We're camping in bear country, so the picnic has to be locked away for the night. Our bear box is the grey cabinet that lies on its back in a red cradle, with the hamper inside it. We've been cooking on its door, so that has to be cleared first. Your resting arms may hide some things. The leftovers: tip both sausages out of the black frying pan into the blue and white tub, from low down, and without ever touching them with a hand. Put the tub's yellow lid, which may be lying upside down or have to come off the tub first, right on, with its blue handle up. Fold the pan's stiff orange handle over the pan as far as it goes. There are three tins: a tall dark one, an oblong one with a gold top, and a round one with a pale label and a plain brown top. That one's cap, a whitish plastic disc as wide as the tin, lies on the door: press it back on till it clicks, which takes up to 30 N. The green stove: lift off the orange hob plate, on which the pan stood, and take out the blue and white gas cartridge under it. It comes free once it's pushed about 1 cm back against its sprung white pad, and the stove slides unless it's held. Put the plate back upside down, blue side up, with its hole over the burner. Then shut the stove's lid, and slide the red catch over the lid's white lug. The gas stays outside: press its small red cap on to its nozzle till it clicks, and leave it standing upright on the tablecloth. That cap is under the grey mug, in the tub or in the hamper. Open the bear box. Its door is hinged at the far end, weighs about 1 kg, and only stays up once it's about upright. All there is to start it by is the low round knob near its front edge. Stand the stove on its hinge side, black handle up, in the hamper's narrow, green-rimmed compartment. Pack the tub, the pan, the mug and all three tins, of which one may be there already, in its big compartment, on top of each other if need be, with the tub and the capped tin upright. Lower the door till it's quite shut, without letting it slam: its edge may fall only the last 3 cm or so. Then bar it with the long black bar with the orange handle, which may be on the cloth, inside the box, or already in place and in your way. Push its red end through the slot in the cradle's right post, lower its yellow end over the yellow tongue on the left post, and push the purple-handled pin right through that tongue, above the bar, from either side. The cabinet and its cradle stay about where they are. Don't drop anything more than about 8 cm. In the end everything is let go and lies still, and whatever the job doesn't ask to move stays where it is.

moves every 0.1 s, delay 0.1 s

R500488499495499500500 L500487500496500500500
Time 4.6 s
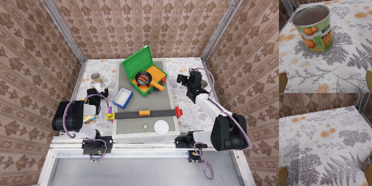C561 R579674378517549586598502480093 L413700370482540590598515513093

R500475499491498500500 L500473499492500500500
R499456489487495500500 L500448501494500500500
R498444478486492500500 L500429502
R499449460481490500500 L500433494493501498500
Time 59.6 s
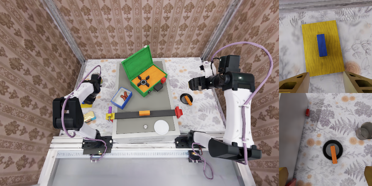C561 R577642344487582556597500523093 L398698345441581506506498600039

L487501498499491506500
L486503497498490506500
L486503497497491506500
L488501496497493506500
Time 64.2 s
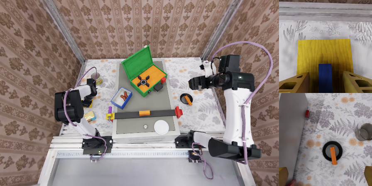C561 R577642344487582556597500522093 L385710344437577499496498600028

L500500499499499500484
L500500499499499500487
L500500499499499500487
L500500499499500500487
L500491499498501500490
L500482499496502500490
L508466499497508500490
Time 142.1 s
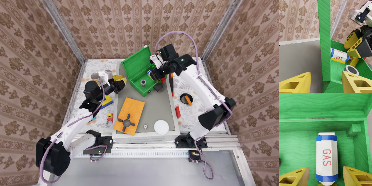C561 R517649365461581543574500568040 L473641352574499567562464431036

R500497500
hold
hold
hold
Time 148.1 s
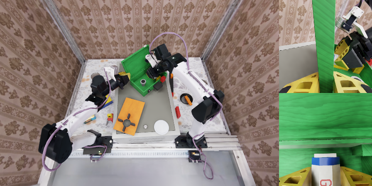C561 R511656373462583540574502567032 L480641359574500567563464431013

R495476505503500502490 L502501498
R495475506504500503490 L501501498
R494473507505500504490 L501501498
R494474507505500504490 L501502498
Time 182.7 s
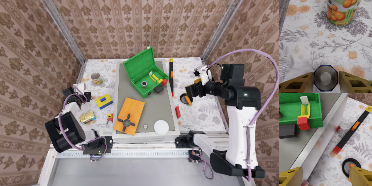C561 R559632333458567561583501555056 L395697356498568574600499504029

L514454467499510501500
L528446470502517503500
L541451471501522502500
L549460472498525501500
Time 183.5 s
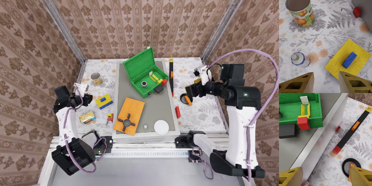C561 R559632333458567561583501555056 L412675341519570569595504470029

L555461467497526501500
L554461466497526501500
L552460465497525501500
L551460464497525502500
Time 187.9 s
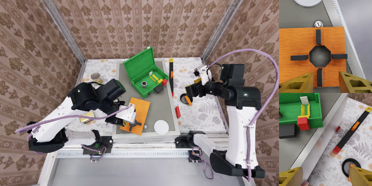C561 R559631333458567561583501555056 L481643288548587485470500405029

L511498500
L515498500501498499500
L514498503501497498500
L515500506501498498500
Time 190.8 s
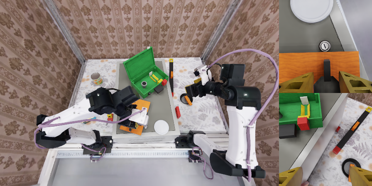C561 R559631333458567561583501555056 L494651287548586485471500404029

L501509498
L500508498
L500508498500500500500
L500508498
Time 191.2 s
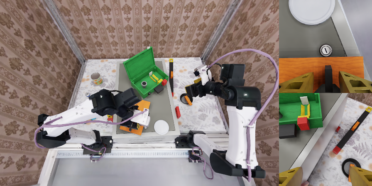C561 R559631333458567561583501555056 L496653287548586485471500404029

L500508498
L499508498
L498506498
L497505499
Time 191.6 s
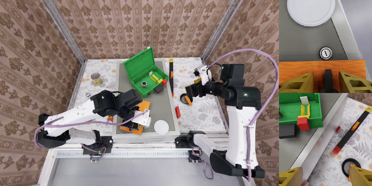C561 R559631333458567561583501555056 L497654287549586485470501404029

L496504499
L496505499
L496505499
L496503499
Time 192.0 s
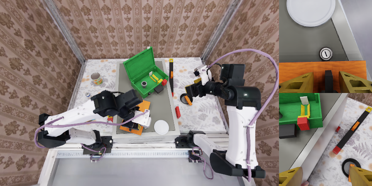C561 R559631333458567561583501555056 L497655287548586485470500404029

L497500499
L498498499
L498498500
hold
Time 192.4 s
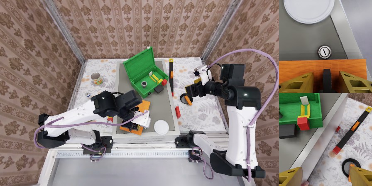C561 R559631333458567561583501555056 L496656287548586485471500404029

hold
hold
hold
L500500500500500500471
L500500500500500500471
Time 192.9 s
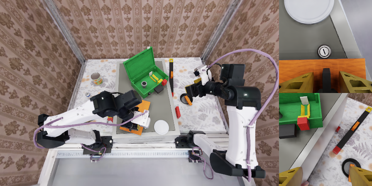C561 R559631333458567561583501555056 L496655286548586485471500404020

L500500500500500500489
L500500500500500500493
L500500500500500500493
L500500500500500500493
L500491500499500500493
L500482500497500500493
L501467499494498494493
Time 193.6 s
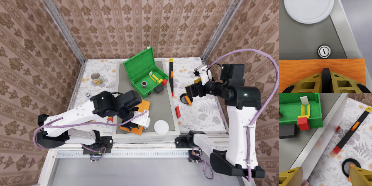C561 R559631333458567561583501555056 L496655286549586485471500404008

L501457496490497490493
L501459494485495487493
L500460490482495485493
L501459488481495482493
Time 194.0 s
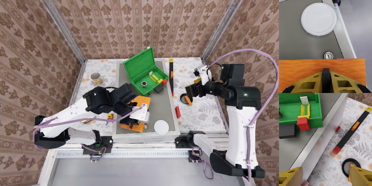C561 R559631333458567562583501555056 L497645288558580484475498403008

L503453487481495479492
L507451488482495477492
L509452490482495476492
L510456493482495476492
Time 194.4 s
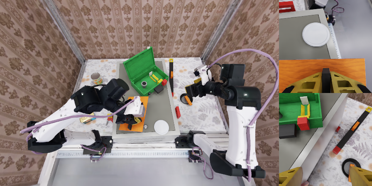C561 R559631333458567561583501555056 L496634285572566478483486403008

L511458496482495477492
R497497500503501505500 L512458500482495476492
R494495500505501511500 L513457502483496476492
R489491499508501517500 L513458505483495475492
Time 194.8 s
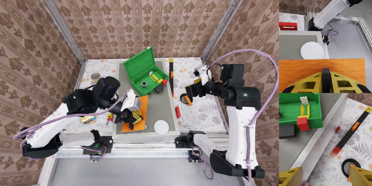C561 R559632334458566562584501555056 L498626285585548476488473405008

R485484499511501522500 L513457506484495475492
R480479499512501525495 L513457509484495475492
R479477499512502526495 L512456511485495475492
R478476498511503527495 L512456514486494475492
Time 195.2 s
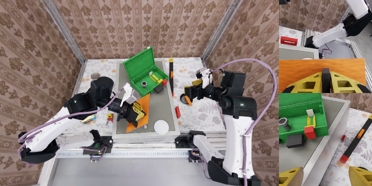C561 R556631332450553569584512552053 L501620288594527478491458410008

R476476496509503527500 L511457515486494475492
R473476491508503528500 L510456517486493474492
R473476488507505528500 L509455519487492474492
R476478486506508528500 L507455521487491474492
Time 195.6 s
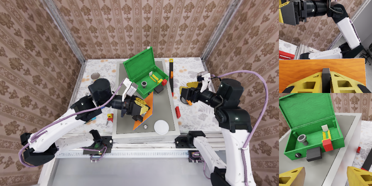C561 R548628328439534572580528554050 L506615293598507482489444418008

R480477487505511529500 L505455523487490474492
R484477489505514530500 L503458525487491474492
R488478494503516531500 L501462527486491474492
R493477496503517533495 L499467530486491474492
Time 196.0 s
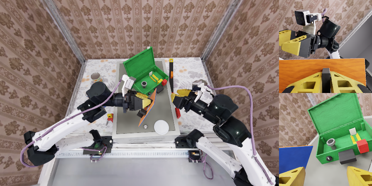C561 R535625317428516567567543561050 L508608297599486490484434426008

R497474498502518535495 L496472532485491475492
R498473497501517537500 L492473533485492475492
R499472497500514537500 L489474532487493476492
R506474502499514530500 L489476525491494480492
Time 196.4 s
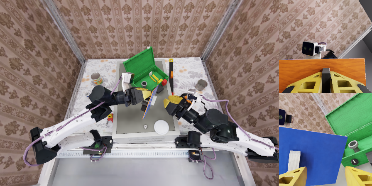C561 R525624310426497567554558561045 L508605306595469501476426437008

R507474503498512526500 L489479519494495484492
R504477500498508522500 L490481514496496488492
R497486496498504517500 L492485514496496490492
R494493496498503513500 L495490515496496492492
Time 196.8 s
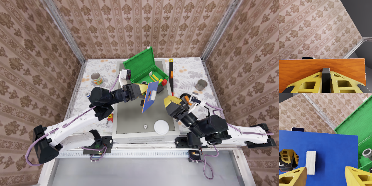C561 R525618308433481572542570558045 L506601310590458506469425442008

R496494498499503509500 L497494514497496494492
R497495497500503506500 L499496512498496496492
R497496497500502504500 L499496511499496496492
R495498496 L499496510500496497492
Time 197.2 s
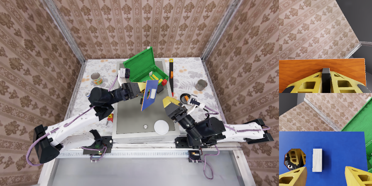C561 R523616306436475572534575556045 L505600311589455508467424444008

R493501496501501500500 L499496509500496497492
R492502495501501500500 L499497509500496497492
R493503497 L500497508500497497492
R496503498 L499497505
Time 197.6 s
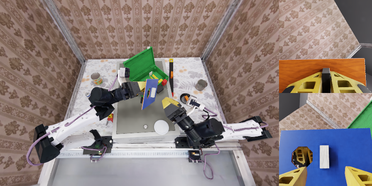C561 R522615305436473572531577556045 L505600312588454510467424444008

R498504500 L499497502
R498504500501501497500 L499497500
R497505500501501496500 L499498499
R497506500501501496500
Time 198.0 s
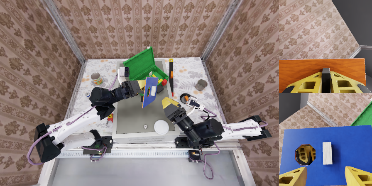C561 R522615305437472573530577556045 L505599314587452511466425443008

R497505500501501496500
R497505499501500496500
R497504499
R498503499
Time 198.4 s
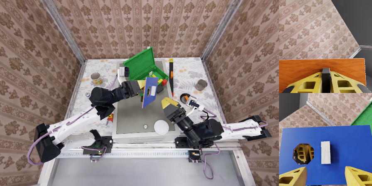C561 R521615305437473573532576556045 L505599313587452511466425443008

R498503499
R498503499
R498503500
R499502500
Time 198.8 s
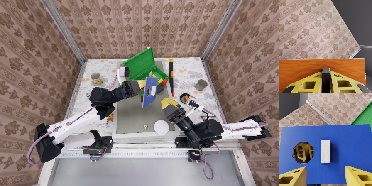C561 R521616304437473573533576556045 L505599313587452511466425443008

hold
hold
hold
hold
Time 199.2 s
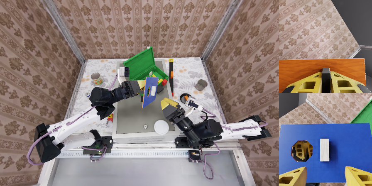C561 R521616304436474573534575557045 L505599313587452511466425443008

R498498502
R496498504499499501500
R492496506
R490493508499498502500
R489489507499497503500
R490484507499496505500
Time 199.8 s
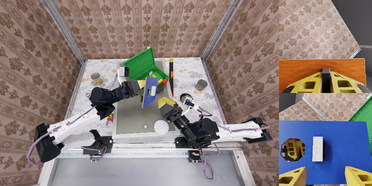C561 R518619307437477574539574556045 L505599313587452511466425443008

R491481506499496506500
R492480507499497507500
R491479506500497507500
R492480506500497507500
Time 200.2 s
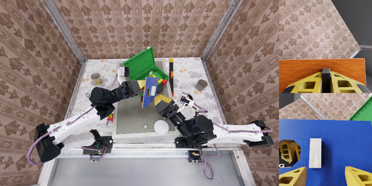C561 R515618310437478574540573555045 L505599313587452511466425443008

R496479504500497508500
R497478502500496508500 L501500498
R496477502500496508500 L502500497
R494477502500496508500 L502500496
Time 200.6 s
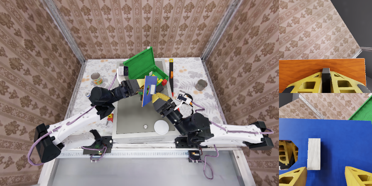C561 R513618313437479575541573555045 L504599315586452514467425442008

R494478501500496507500 L503501495
R493479501500497507500 L504503494500504502492
R493480502501497506500 L505505493501504503492
R493481502501497506500 L506506493500505504492
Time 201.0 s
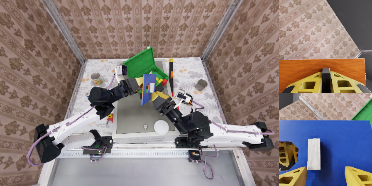C561 R512617314437479575540574554045 L503598315586450514467426442008

R499481501500497507500 L503504499
R500481500500498507500 L503503499
R500482499500498507500 L502502500
R500483499501498506500 L501501501
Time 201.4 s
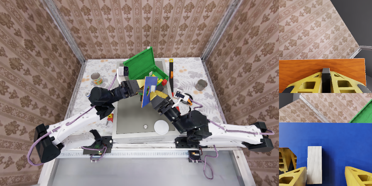C561 R511616314437478575540574555045 L504598314587452512467426442008

R500483499501498506500 L501501501
R500485499500498506500
R500489499500498505500
R501492499500498504500 L500499502
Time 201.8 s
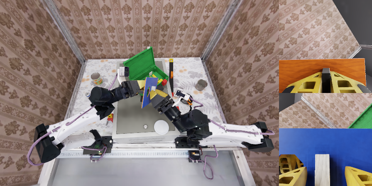C561 R510614314437477574537575555045 L505599314588453511467425443008

R502495499 L499498502
R502496499 L498497502
R502497499 L498497502
R502497500 L498496502501498498492
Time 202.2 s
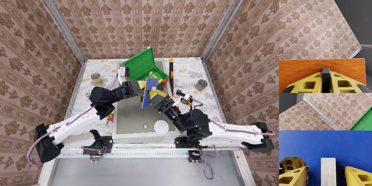C561 R510613314436476573535575556045 L505600313588454511467424444008

R502498501 L498496502501498498492
R502499501 L498496502
L498496502
L498496501
R501501501500501500460 L498497501
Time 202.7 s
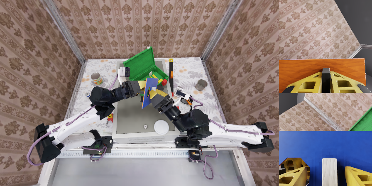C561 R510613314436475573534576556045 L505600313588454511467424444008

R501501501500501499460 L498497502
R500502500500501499478 L498497501
R498502499500500499485 L499500502
R499502499500500499485
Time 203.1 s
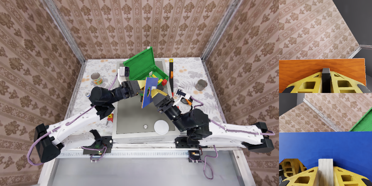C561 R510612314437475574535576555016 L505599313588453511467425444008

R500501500500500499485
hold
R499502500
R499502500
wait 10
L500500500500499500520
L500500501500499500520
L500501500500500500516
R501498500 L502504497
R502496500 L503506496500503503500
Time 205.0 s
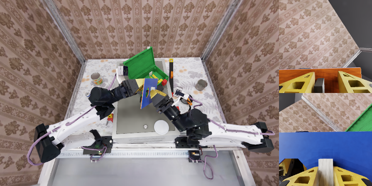C561 R510614315436477574537575555016 L504597315586451514467426442027

R502496499 L503506496500503503500
R502496504499495495490 L494512495500505505500
R502496510498491488490 L485517494499506506500
R501497516497489483490 L474524494499505511500
R499502516495488481490 L466525493499503513500
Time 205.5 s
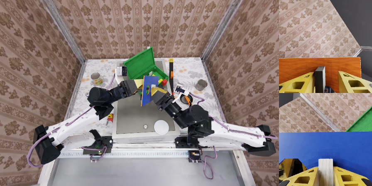C561 R511612318434481573541572556016 L501600315587453513469426441027

R495510509494488483490 L470522492498502513500
R491515511493487480490 L476526496497501518500
R490517515493487477490 L481532503496499524500
R492514522493489475490 L481535510496497528500
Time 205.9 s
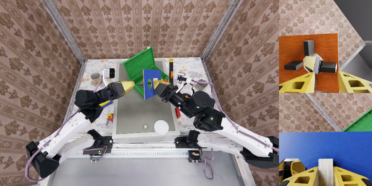C561 R513610325428494569549567556016 L489602314591460514478426436027

R493514520494489474490 L480531508498496529500
R494517518494488473490 L479525504500497528500
R497516516495489474490 L478525501500497528500
R498518517496489474490 L478528501500497528500
